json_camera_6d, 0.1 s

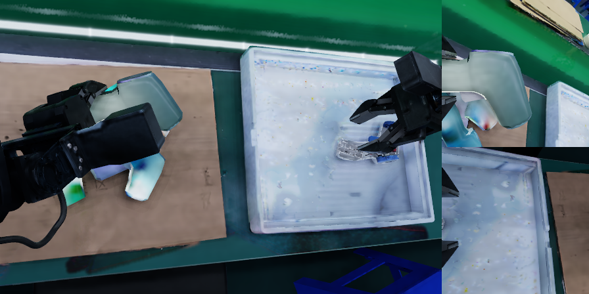R 245 -24 708, -64 38 67, -12 -91 40, 49. L -161 -52 556, 15 -41 90, 28 89 36, 42. Camera 697, 34 -20 -92
{"right": {"position": [0.245, -0.024, 0.708], "rotation": [-0.761, -0.174, -0.625, -0.119, -0.909, 0.399], "gripper": 0.049}, "left": {"position": [-0.161, -0.052, 0.556], "rotation": [0.948, -0.200, -0.246, 0.281, 0.891, 0.357], "gripper": 0.042}}

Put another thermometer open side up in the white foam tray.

{"right": {"position": [0.224, -0.036, 0.691], "rotation": [-0.664, -0.221, -0.714, -0.170, -0.886, 0.432], "gripper": 0.054}, "left": {"position": [-0.143, -0.054, 0.557], "rotation": [0.952, -0.064, -0.299, 0.189, 0.891, 0.412], "gripper": 0.000}}
